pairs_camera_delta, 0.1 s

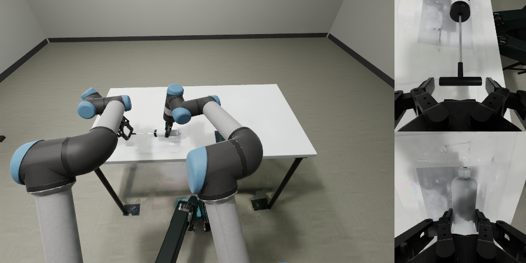R -167 4 1103, -24 68 69, 2 72 -70, 35. L -380 15 1107, 54 69 48, 2 56 -83, 85. Camera 865, 0 -70 -72

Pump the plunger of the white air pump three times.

R: position x=+0 y=+0 z=+0 grip=-35 | L: position x=+6 y=+0 z=+0 rotation rx=+0.3 ry=+0.1 rz=+0.1
